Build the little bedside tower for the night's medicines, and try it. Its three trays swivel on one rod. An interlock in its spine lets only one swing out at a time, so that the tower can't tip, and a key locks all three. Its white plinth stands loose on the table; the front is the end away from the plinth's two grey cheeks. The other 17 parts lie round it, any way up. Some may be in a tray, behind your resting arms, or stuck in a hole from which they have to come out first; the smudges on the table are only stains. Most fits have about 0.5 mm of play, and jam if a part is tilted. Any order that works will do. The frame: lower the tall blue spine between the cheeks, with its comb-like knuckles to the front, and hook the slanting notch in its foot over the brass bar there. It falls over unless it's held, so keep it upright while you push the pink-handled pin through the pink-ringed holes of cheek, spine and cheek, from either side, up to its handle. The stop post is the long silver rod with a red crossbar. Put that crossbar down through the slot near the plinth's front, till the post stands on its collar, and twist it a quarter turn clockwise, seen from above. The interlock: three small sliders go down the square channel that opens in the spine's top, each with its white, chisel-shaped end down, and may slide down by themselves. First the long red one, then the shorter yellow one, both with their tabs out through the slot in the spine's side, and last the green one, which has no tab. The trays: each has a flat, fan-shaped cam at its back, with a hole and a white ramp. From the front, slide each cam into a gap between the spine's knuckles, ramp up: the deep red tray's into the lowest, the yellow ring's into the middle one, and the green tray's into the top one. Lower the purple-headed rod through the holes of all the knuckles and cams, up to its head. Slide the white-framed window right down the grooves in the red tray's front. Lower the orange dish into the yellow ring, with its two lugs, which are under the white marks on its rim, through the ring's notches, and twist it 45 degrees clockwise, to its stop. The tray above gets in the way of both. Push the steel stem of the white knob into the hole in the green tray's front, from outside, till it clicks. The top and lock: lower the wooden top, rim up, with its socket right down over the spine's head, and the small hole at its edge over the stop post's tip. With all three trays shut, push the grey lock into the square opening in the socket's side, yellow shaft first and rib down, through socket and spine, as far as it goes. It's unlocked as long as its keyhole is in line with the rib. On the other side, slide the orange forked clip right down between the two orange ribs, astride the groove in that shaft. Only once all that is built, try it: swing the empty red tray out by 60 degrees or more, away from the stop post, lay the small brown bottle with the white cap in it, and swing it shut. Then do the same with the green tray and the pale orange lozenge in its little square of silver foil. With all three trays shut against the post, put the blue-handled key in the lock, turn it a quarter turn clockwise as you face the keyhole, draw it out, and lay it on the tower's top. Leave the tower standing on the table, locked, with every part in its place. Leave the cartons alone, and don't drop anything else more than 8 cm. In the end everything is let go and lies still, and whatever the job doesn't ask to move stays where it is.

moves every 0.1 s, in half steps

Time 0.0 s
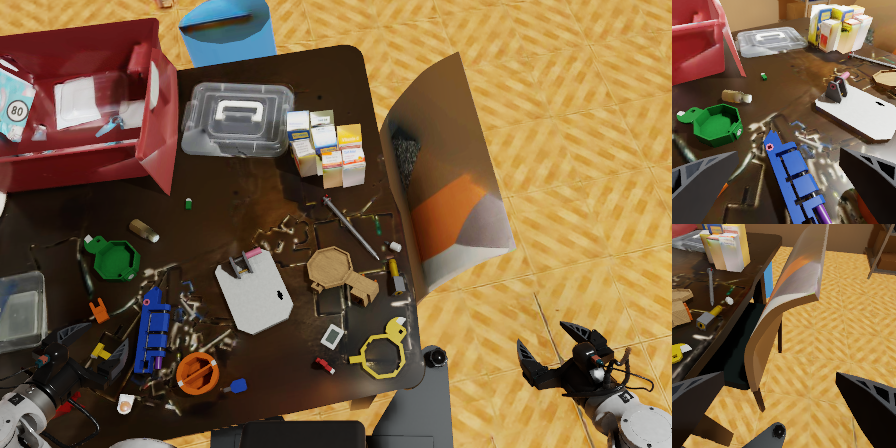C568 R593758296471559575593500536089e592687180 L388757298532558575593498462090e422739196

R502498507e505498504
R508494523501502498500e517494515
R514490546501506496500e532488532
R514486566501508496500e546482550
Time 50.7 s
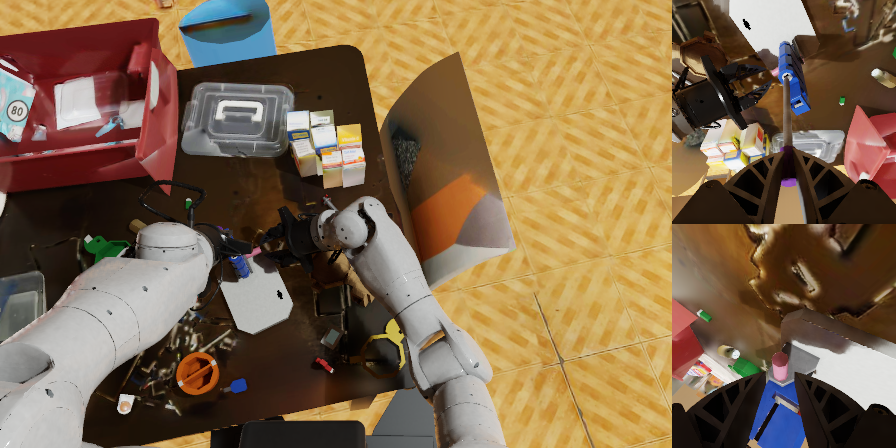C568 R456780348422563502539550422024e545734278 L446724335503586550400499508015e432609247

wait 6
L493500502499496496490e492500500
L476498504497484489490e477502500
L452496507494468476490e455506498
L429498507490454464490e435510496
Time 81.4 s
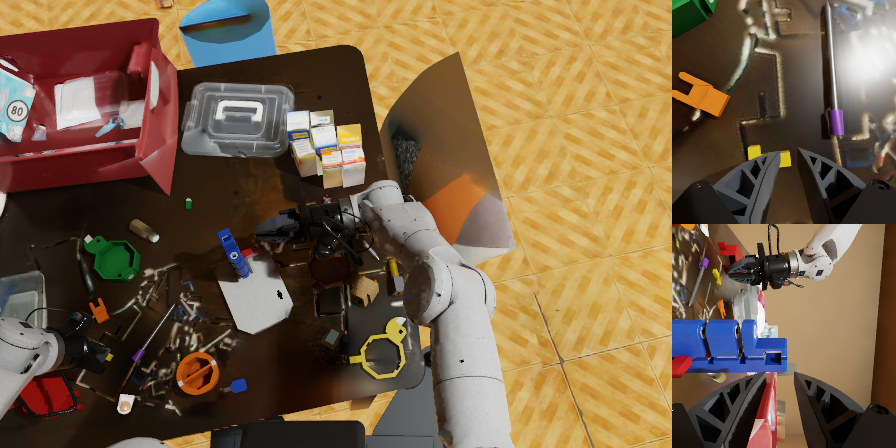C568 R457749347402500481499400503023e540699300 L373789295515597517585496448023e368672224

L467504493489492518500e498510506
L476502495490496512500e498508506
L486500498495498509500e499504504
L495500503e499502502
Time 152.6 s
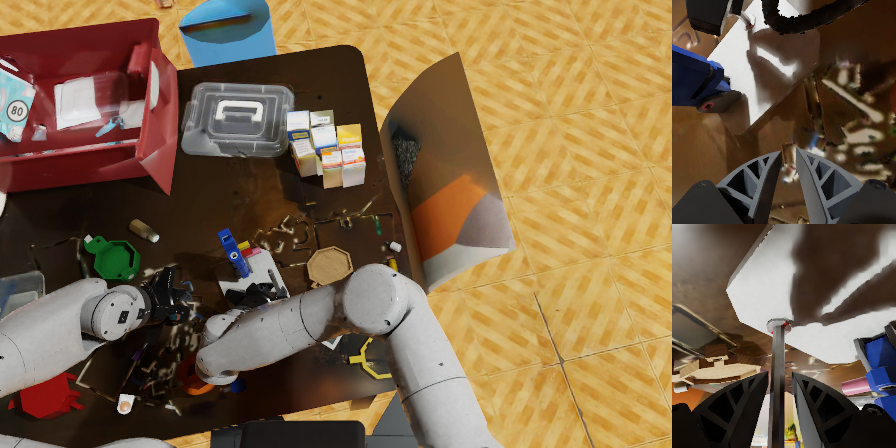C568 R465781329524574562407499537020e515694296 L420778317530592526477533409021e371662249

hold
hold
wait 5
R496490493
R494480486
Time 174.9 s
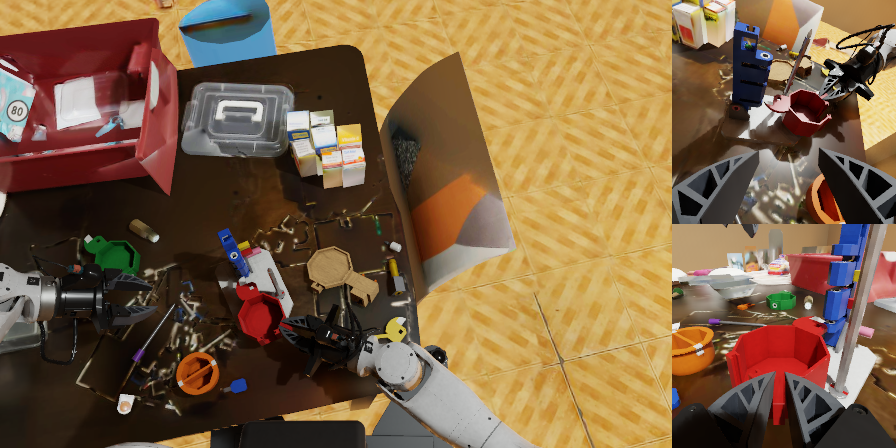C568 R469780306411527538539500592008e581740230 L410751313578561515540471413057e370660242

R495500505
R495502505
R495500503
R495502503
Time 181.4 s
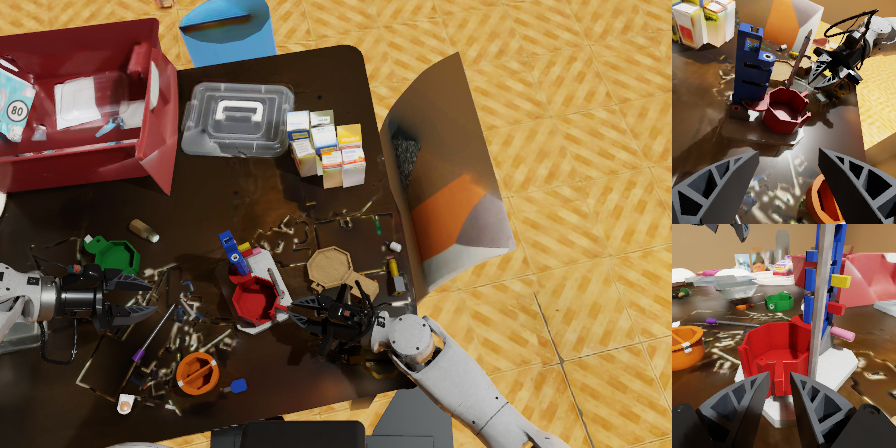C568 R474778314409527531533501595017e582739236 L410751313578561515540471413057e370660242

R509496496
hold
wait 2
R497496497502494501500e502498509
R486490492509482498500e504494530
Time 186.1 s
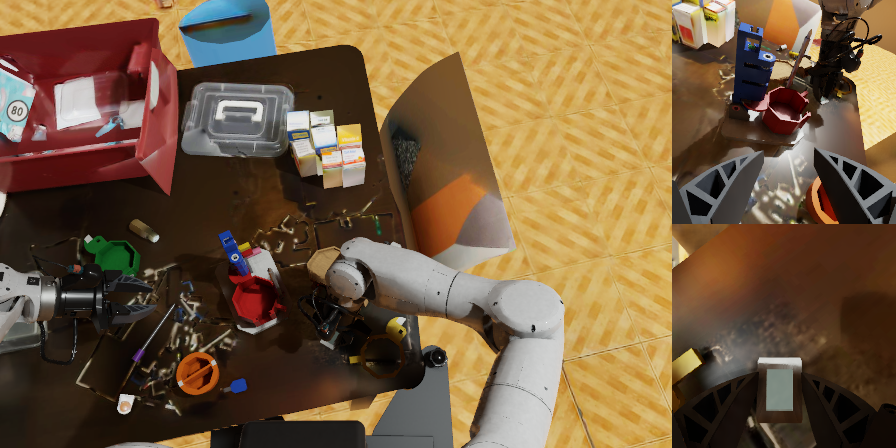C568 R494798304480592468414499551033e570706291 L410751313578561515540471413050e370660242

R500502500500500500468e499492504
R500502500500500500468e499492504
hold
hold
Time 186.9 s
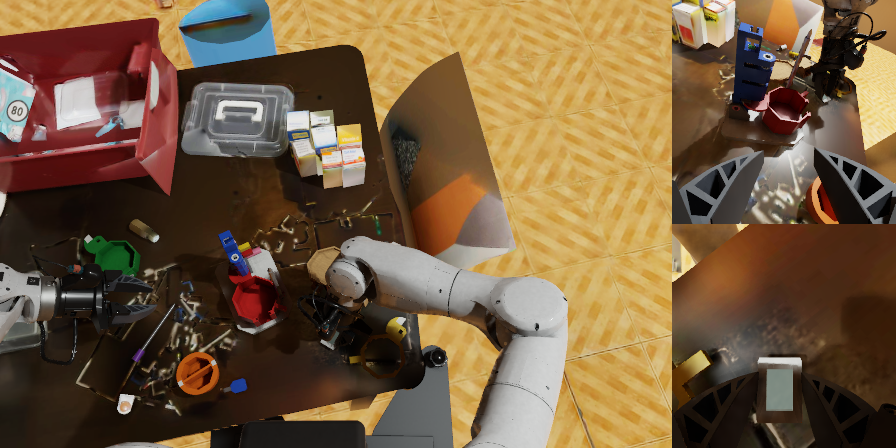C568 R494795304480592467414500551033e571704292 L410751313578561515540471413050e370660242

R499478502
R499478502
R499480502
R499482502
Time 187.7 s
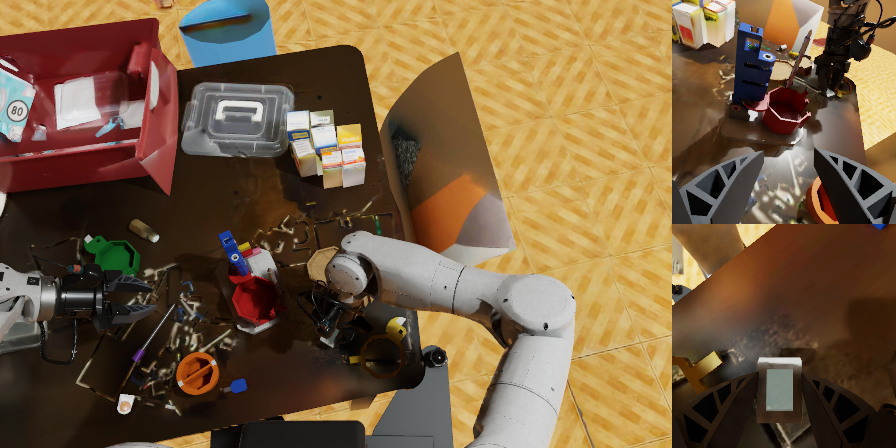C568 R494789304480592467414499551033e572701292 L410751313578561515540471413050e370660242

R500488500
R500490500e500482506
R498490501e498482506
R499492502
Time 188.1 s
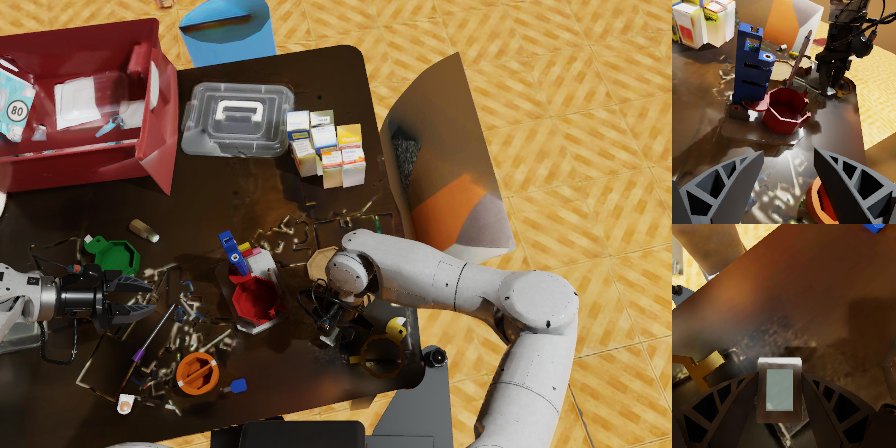C568 R494788304480592468414499551033e572699293 L410751313578561515540471413050e370660242

R499492498
R501490498
R500490500
R499490502
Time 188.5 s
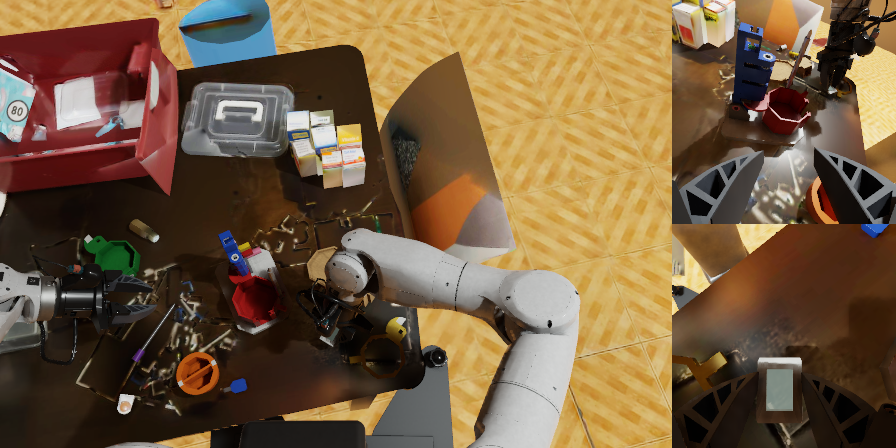C568 R494787304480592467414500551033e573698293 L410751313578561515540471413050e370660242

R499490502
R500490500
R500490500
R498492499e499488504
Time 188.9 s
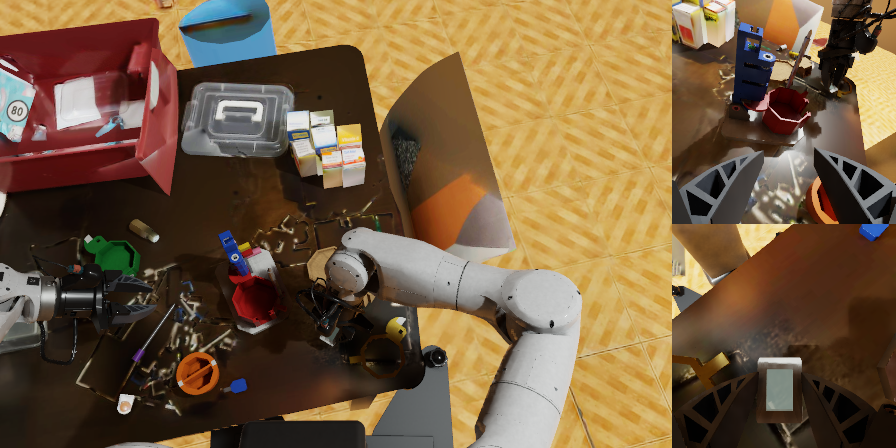C568 R494785304480592467414499551033e573698293 L410751313578561515540471413050e370660242

R499496502e499488504
hold
hold
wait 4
R489492503499504502490e498498501
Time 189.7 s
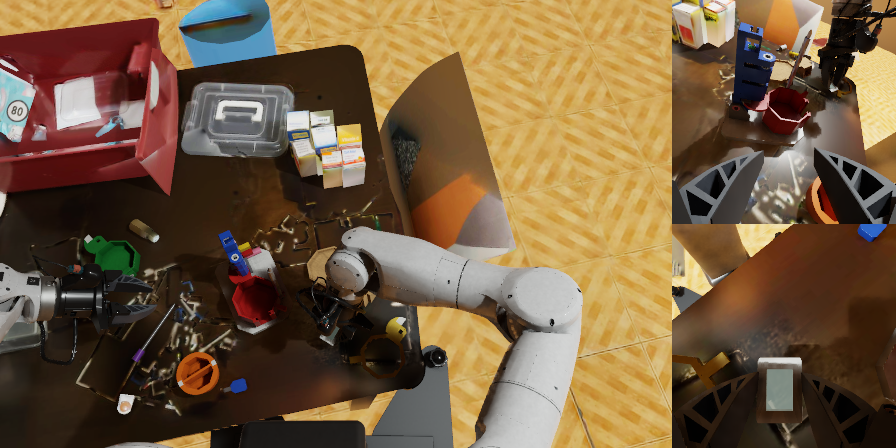C568 R493785304480592467414499552033e573696293 L410751313578561515540471413050e370660242

R464470509495514509490e497494503
R436440519491526518490e494488507
R414414532487532523490e491482508
R406398538486536527490e488478511
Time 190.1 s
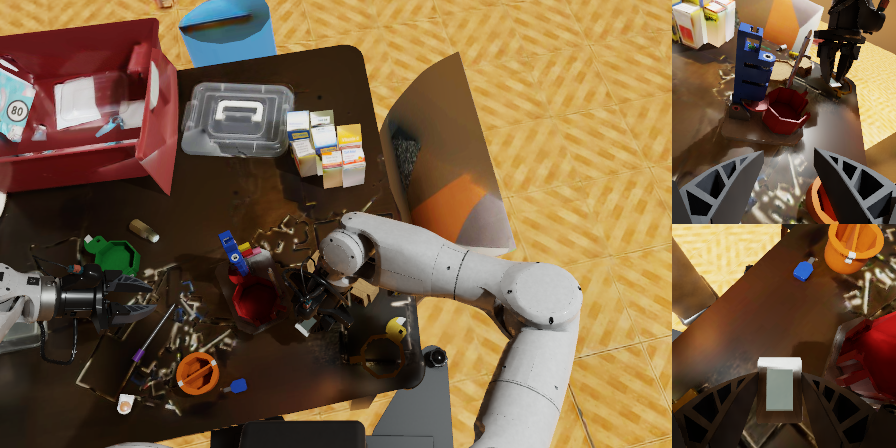C568 R479771307461585465426494567033e571694294 L410751313578561515540471413050e370660242

R406388538484536527490e489478509
R422392534485532525490e490480507
R438410528488524520490e492484506
R463444519493514510490e495490505
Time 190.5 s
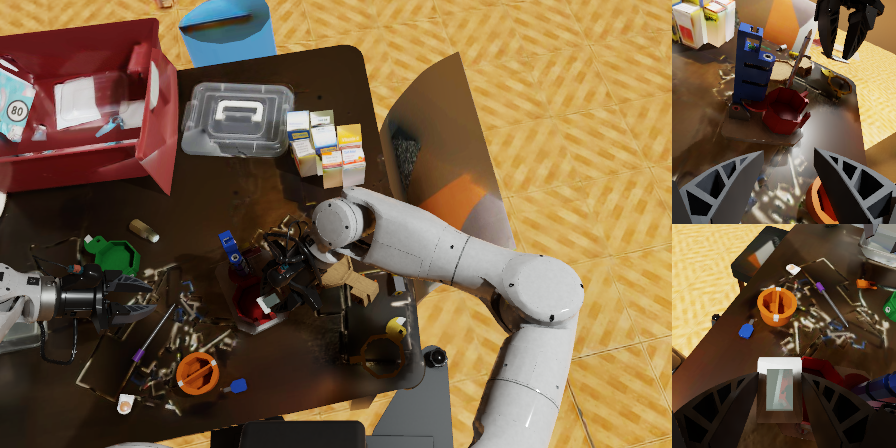C568 R465752313441574467443491582033e570690296 L410751313578561515540471413050e370660242

R483476508496506505490e497496503
R497496503
hold
hold
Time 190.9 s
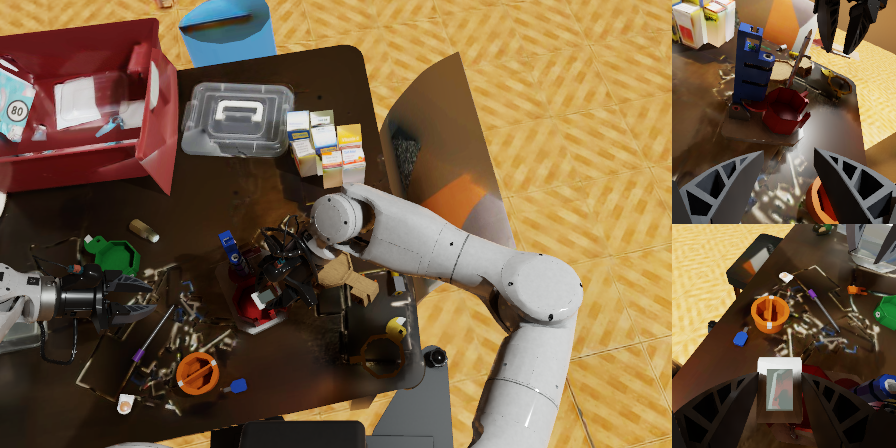C568 R463750314440573467444491583033e569690296 L410751313578561515540471413050e370660242

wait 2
R491496504499504504490e500502500
R465486513492520514490e498506499
R440480527483536522490e496510499
R441482539479542521490e494514500
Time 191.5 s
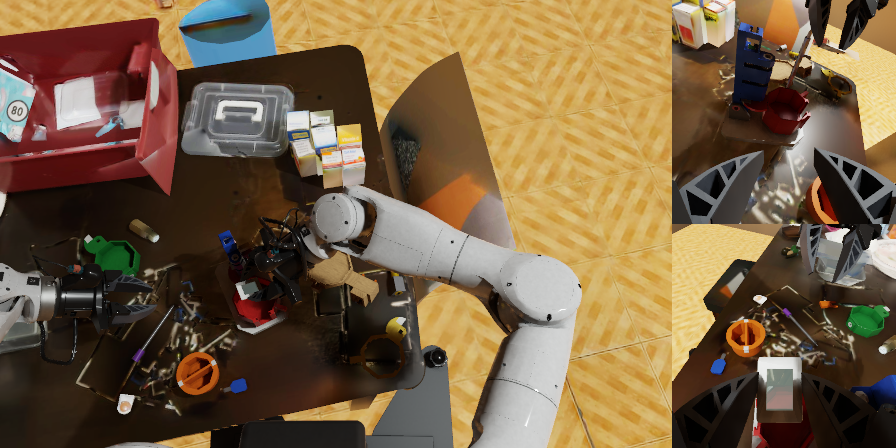C568 R454746318426562474462493592033e569691296 L410751313578561515540471413050e370660242

R453488543481540517490e494514500
R471494529487528511490e496510499
R491502510493510502490e498504499
hold
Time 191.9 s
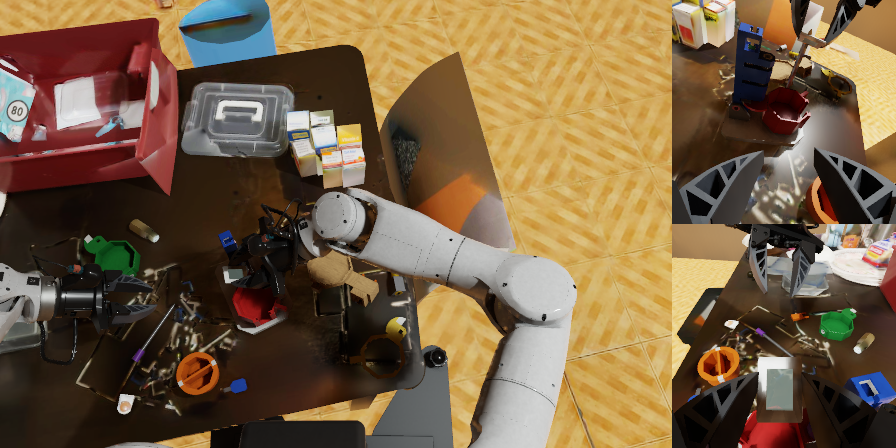C568 R449745323419555482477498597033e568692296 L410751313578561515540471413050e370660242

hold
hold
hold
L534488512510506501500e501498498
L609454535535522502500e500496492
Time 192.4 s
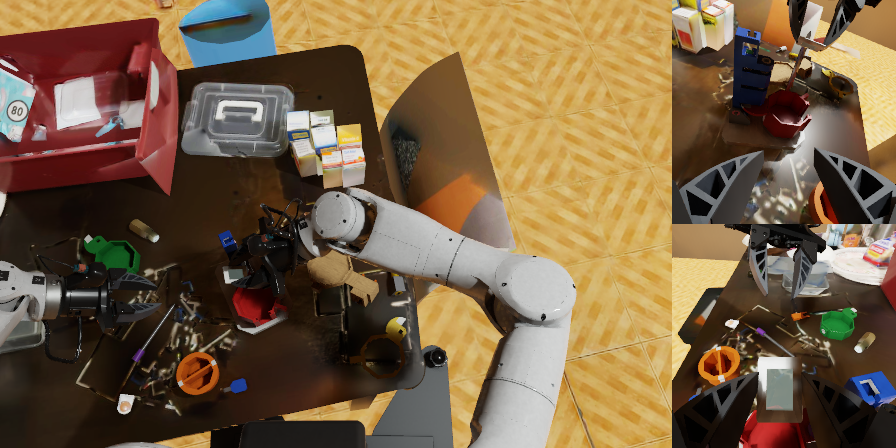C568 R449745323419555482477498597033e568692296 L416749315578561516537477410050e370660242

L668414546556534499500e500496485
L647412531551528498500e499496487
L572454510523514498500e500498492
L516486501506504500500
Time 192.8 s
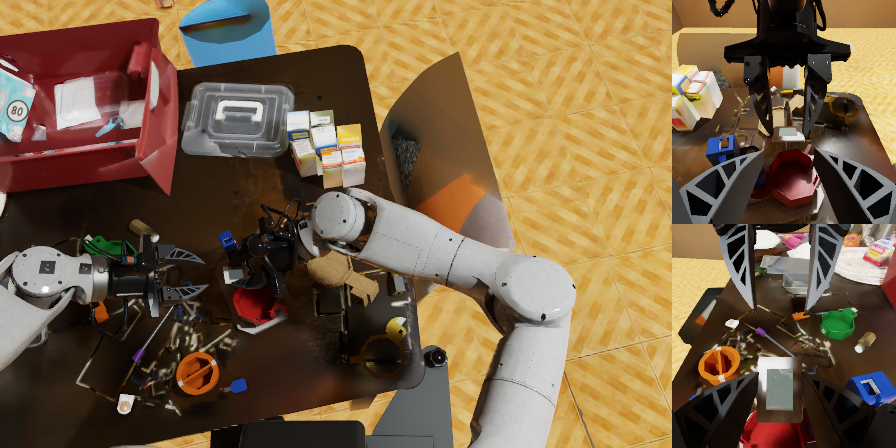C568 R449745323419555482477498597033e568692296 L438737320581556520523501403050e370659240

hold
hold
hold
hold
L508506502498500501500
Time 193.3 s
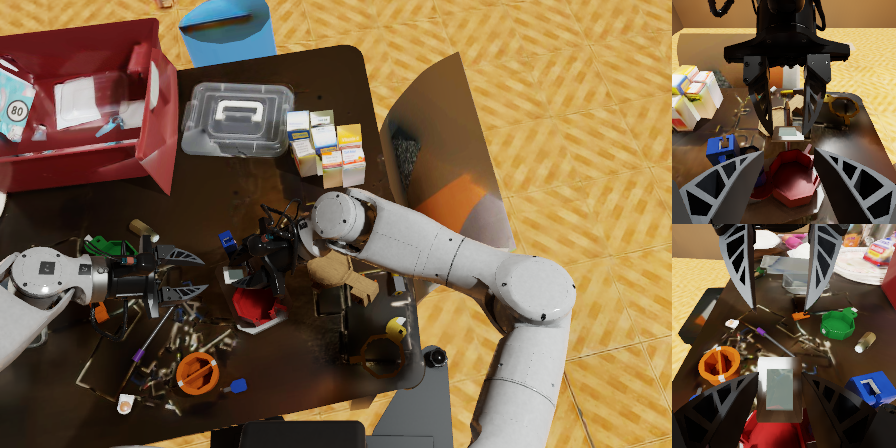C568 R449745323419555482477498597033e568692296 L438737320580556520523502403050e370659240

L515510504497498503500
L518512501497498503500
L516512501495500503500
L514512502
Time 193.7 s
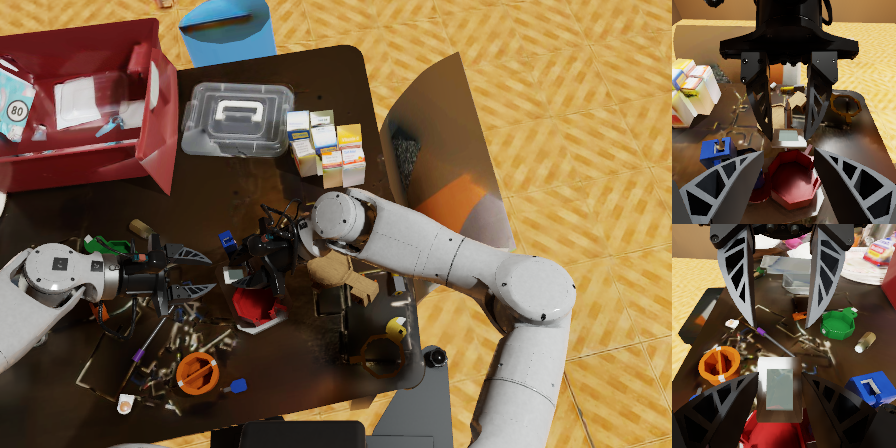C568 R449745323419555482477498597033e568692296 L441739321579559519524500403050e370660242

L512512501498500501500
L510510501497498503500
L512508501
L510508501498500501500
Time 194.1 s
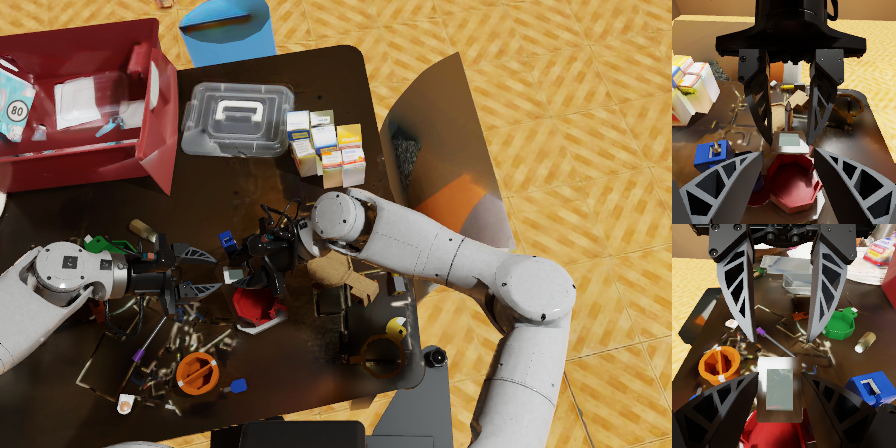C568 R449745323419555482477498597033e568692296 L443740322578560519524499403050e370661243

L508508500
L506506500497500503500
L506506500
L508506500
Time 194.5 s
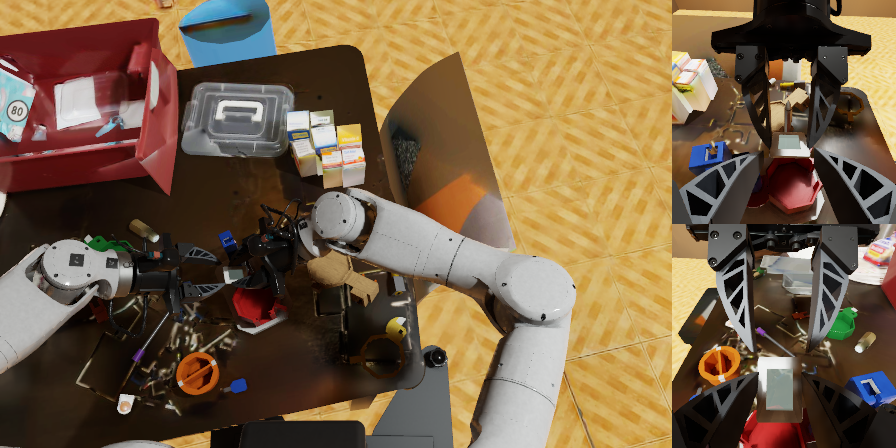C568 R449745323419555482477498597033e568692296 L444742322577561518524499403050e370661245

L506506500498498501500
L506504500
L506504500
L506506500498500501500
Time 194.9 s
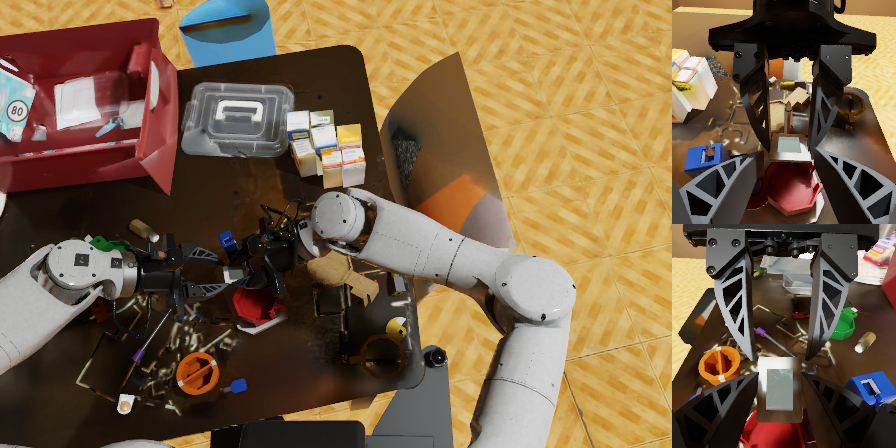C568 R449745323419555482477498597033e568692296 L446742322576562519525498403050e371660246

L506506500
L506504500
L506506500498500501500
L506506502
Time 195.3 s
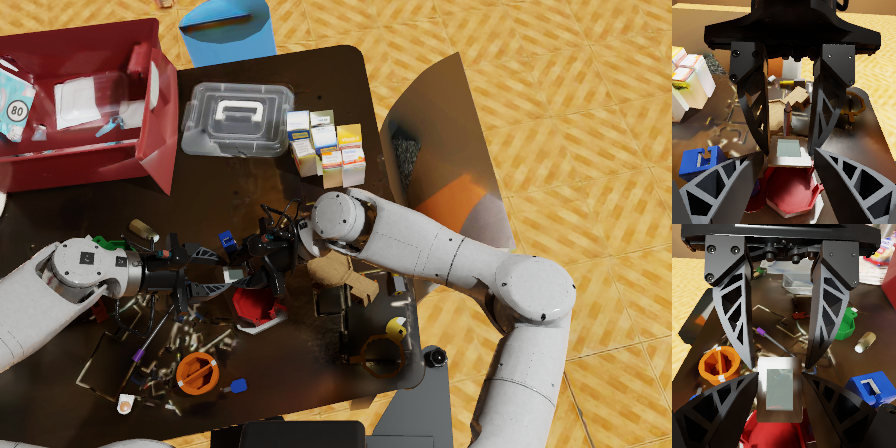C568 R449745323419555482477498597033e568692296 L447743322576563518525497403050e371660248

L504504501
hold
hold
hold
hold
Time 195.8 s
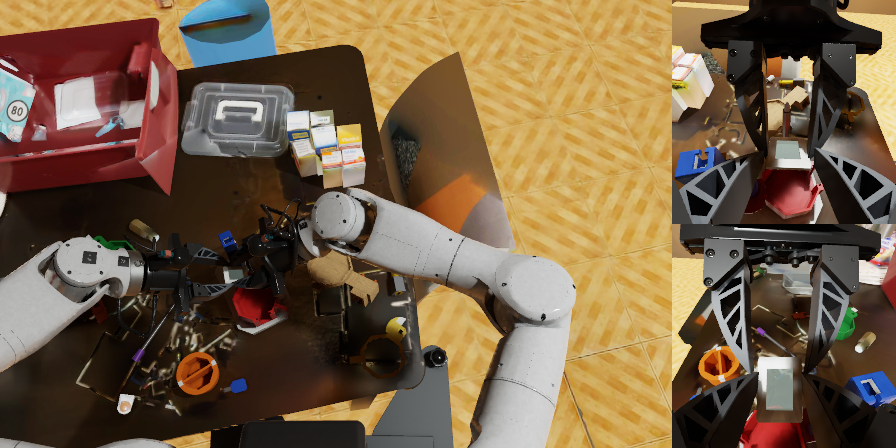C568 R449745323419555482477498597033e568692296 L447744322576563517525497403050e371659248

L500500500499498502460
L498500499499498502460
L501498498500500500464
L502500501500500500467
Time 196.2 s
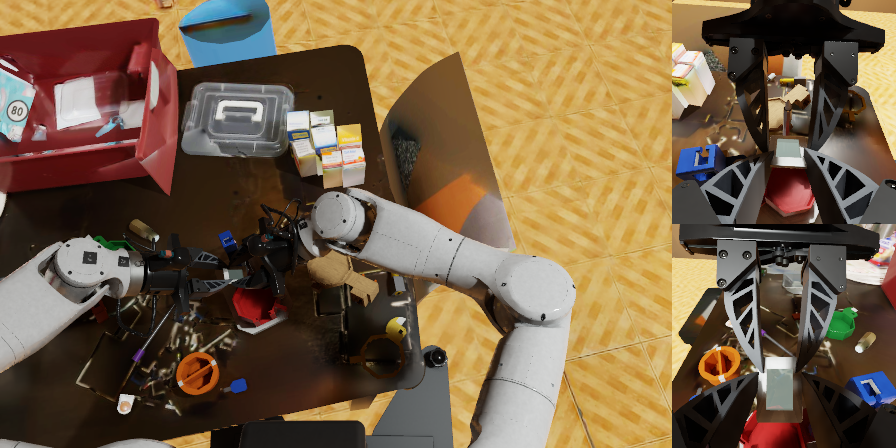C568 R449745323419555482477499597033e568692296 L447744322575564518526497403033e371659248

L502500501500500500467
L500498500500500500467
hold
R500500500500500500514
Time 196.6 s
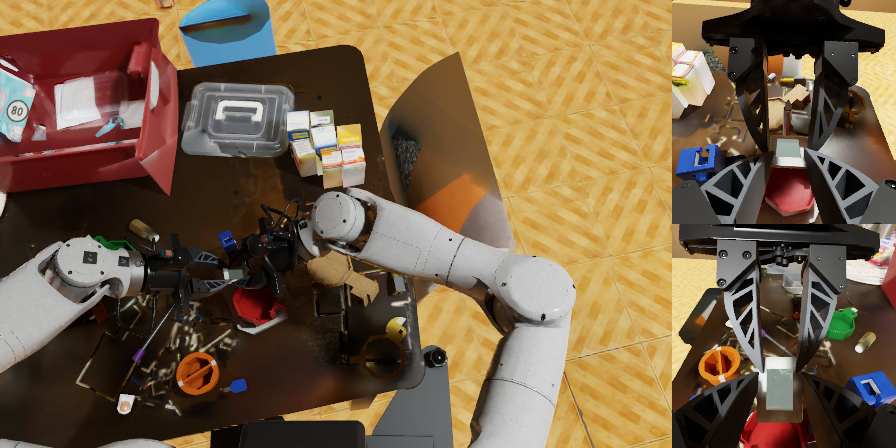C568 R449745323419555482477499597033e568692296 L447744322575564518526497404033e371659248

R500500500500500500511
R500500500500500500508
hold
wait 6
R519488505e516494494
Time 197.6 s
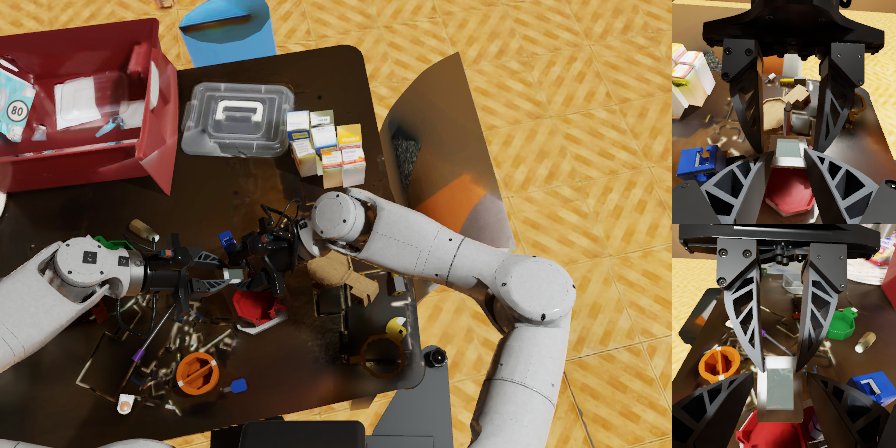C568 R450745323419555481477499597043e569692296 L447744322575564518526497403033e371659248

R554464513e542484485
R563452520e549478481
R535470516e528486489
R507490504
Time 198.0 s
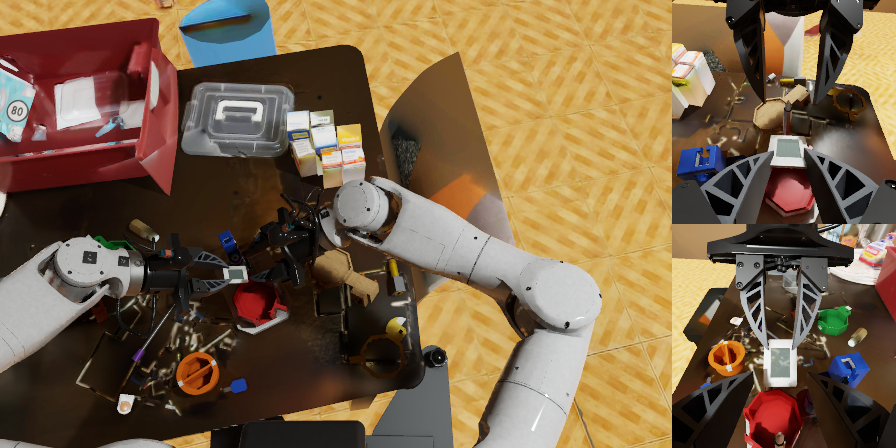C568 R458739325419556482477499597043e575690293 L447744322575564518526497403033e371659248

hold
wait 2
R512510501e508506494
R539536501501500498500e521516485
R549548502e524520482
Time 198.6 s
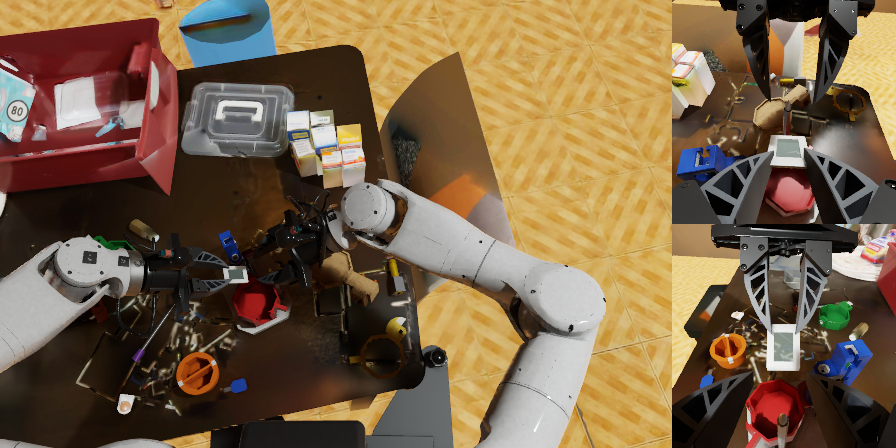C568 R463743325419556482477498597043e577691292 L447744322575564518526497403033e371659248

R529528502e513510491
R506508500
hold
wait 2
R528564518494510490500e499514498
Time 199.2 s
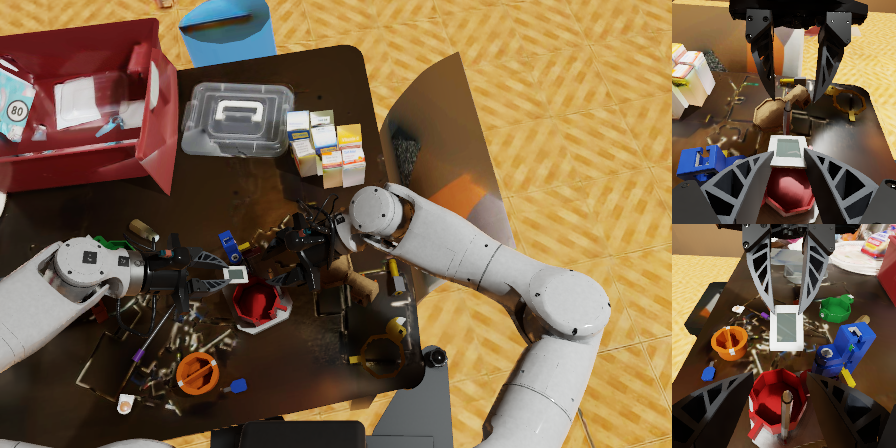C568 R466747326420557482478499598043e579693291 L447744322575564518526497403033e371659248

R591686538486528469500e503540488
R618722531484532462500e504548485
R574628509490516478500e505528489
R518528503497504495500
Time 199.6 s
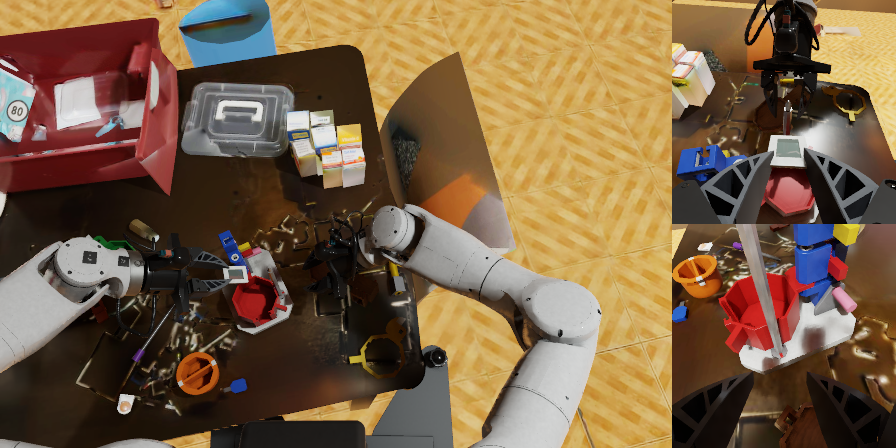C568 R481777331429569489493510599043e579699289 L447744322575564518526497403033e372659248

hold
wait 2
L501506496502506507490e504492507
L502518484506522524490e516472525
L502534471508542544490e533448551
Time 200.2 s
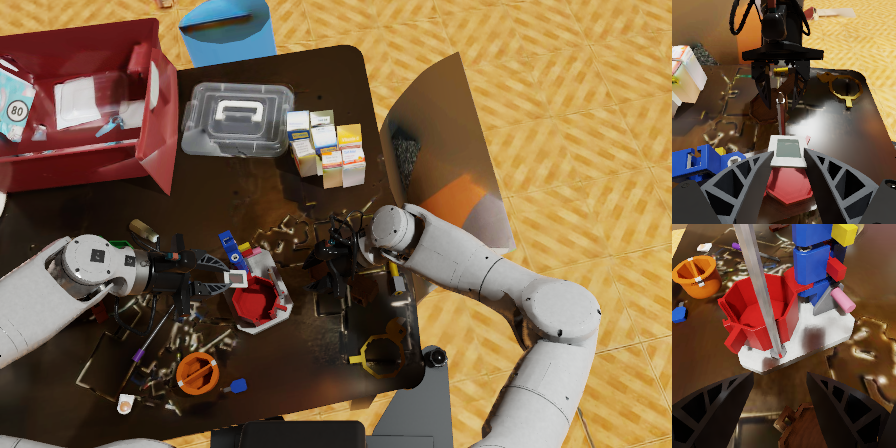C568 R481777331429569489494510599043e579699289 L447746320568572512516502401033e374655252

L502546463512560560490e554432574
L505552460516576569490e575430588
L514550465518584568490e589438596
L525548472518586559490e598452594
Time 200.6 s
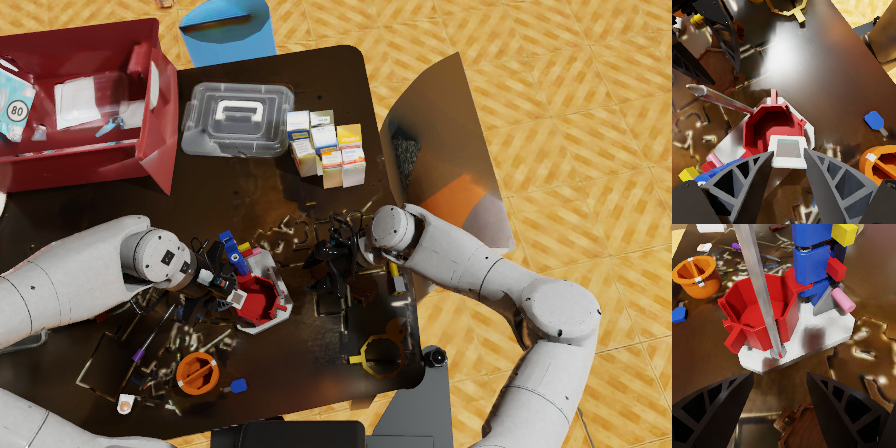C568 R481777331429569489494510599043e579699289 L448756314529596497460510409033e388643268

L534542474515580548490e597468584
L537532479512564532490e581484565
L529520485507542519490e551494539
L514510494502518507490e522500517
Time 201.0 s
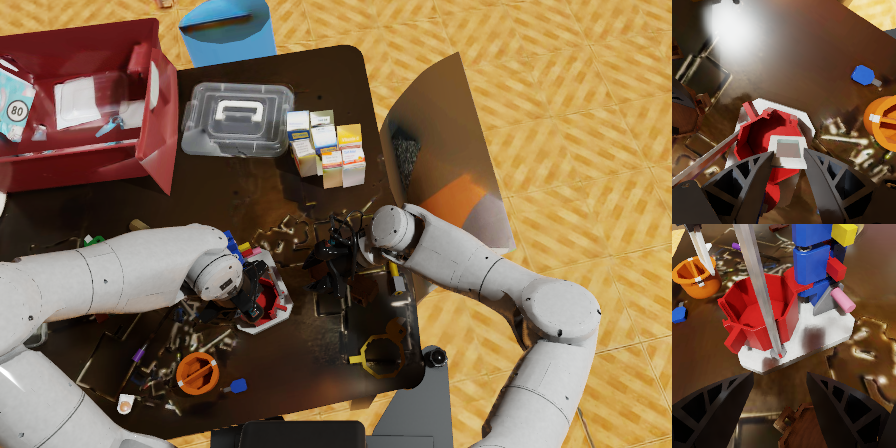C568 R481777331429569489494510599043e579699289 L453761311508600498427504432033e402639279

L505504497
hold
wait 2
L504510501503510505490e511504512
L516532502509532513490e534514535
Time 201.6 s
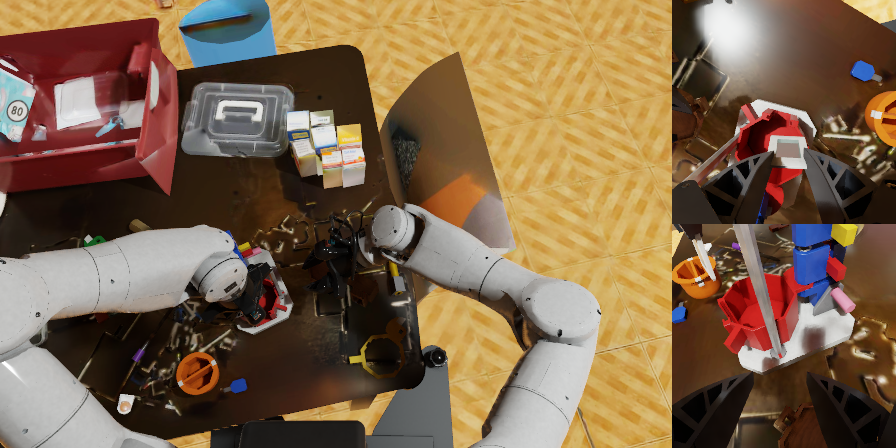C568 R481777331429569489494510599043e579699289 L454763312504600500422503437033e404640281

L534548497510548515490e552526550
L538542490507542510490e548526545
L521522491503518505490e523514521
L505506495
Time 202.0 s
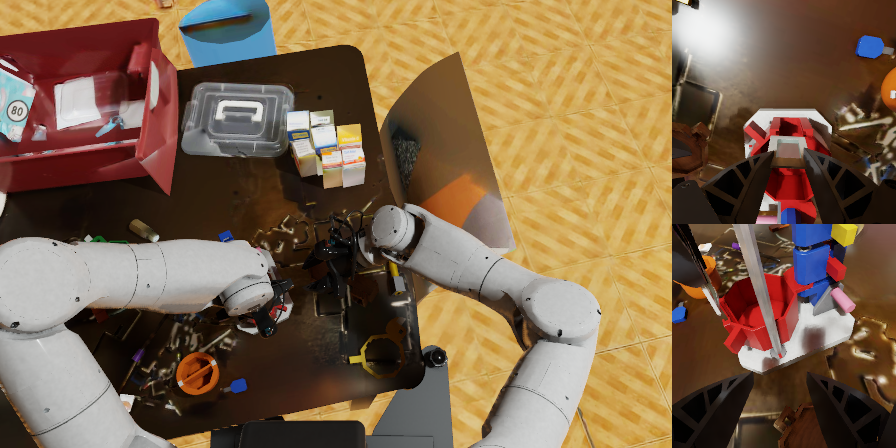C568 R481777331429569489494510599043e579699289 L459769311498600504411500455033e411644288

hold
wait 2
L499508498504500501490e503502503
L497518495515500506490e510508509
L494520490517500507490e511508512
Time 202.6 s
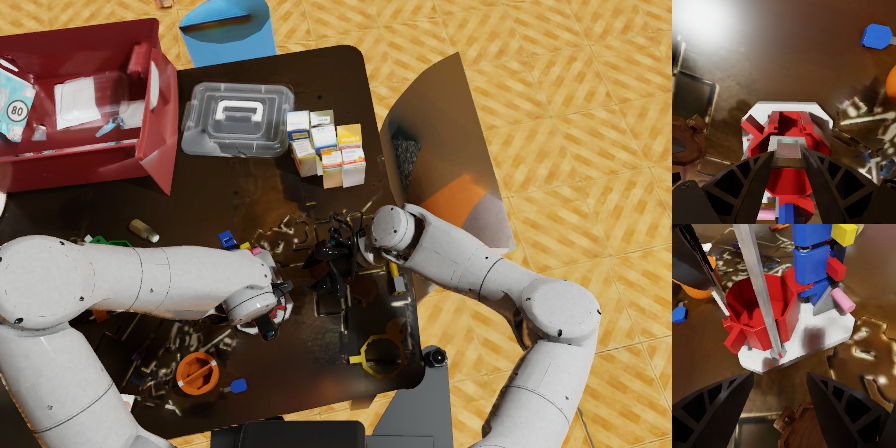C568 R481777331429569489494510599043e579699289 L458771312495599511411501454033e412644289

L500512485506502502490e507504506
L500504494
hold
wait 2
L500502500500498500506
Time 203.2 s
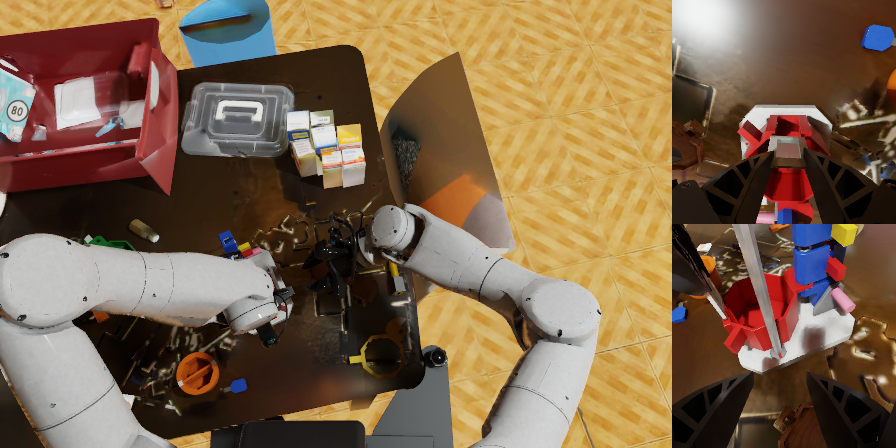C568 R481777331429569489494510599043e579699289 L458772310495599513411501455033e413645289

hold
L500504500
L500506500
L500506500
